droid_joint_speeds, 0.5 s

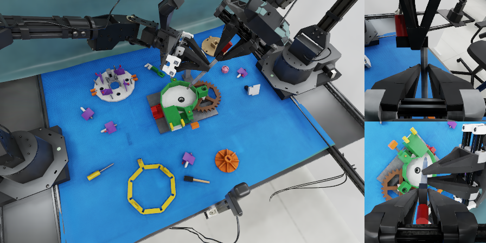R joints 10 -20 21 -12 55 -32, -28 -103 285, 8 55 -83, 66 59 46, 11. L joints 16 15 11 -90 55 94, -23 -69 253, -65 -72 -25, -76 58 30, 9. Camera -331 135 646, 42 -20 -89, -39 -92 2

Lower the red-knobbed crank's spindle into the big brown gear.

[0.00, 0.01, 0.00, 0.00, 0.00, 0.00, 1.00, 0.01, -0.01, 0.01, 0.00, 0.01, 0.00, 0.68]
